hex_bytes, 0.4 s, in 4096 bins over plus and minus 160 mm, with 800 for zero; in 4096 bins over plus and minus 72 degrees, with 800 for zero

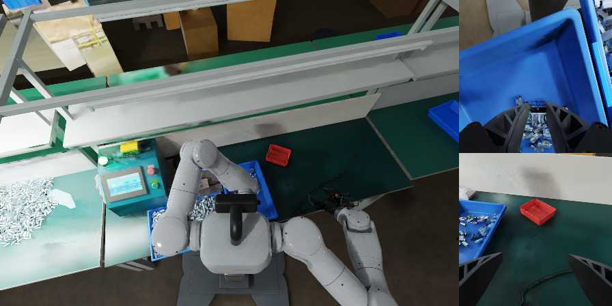R 421 1093 423, -32 56 76, 93 1 38, 80. L 68 1234 407, 0 100 1, -100 0 9, 26. Camera 1314, -1 85 52, 100 1 0

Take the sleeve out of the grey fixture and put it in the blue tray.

8008008008008008000007F38127FE7FD7FC7FDFFF
